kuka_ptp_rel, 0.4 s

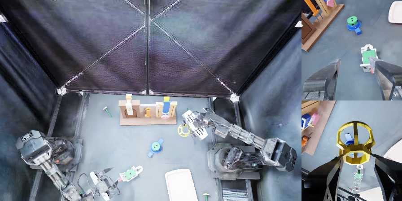R joints -30 -27 32 6 68 110, 116 -215 218, 6 27 -96, -77 -60 -22, 43. L joints -52 6 35 64 77 -113, -112 137 156, 63 -63 -45, -77 -59 -25, 50. Camera -240 -37 1267, 44 1 -90, 4 -100 1

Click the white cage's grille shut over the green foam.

R: GRIP(0.0)
L: PTP_REL {A1 -6.22, A2 6.31, A3 1.90, A4 4.08, A5 -2.69, A6 -20.64}
L: GRIP(50.5)
